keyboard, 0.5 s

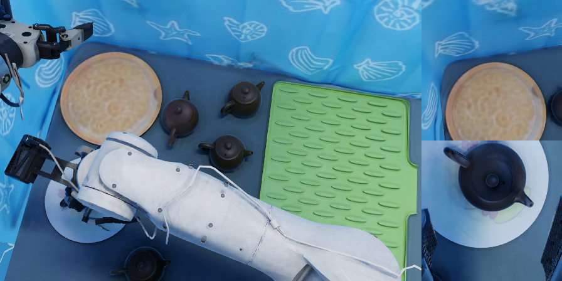R -234 777 172, -48 86 18, 34 0 94, 76. L -240 585 380, 30 50 81, 95 -5 -32, 120. Camera 920, 0 95 30, 100 0 0

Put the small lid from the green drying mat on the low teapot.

R> d2 r7 j1 z8
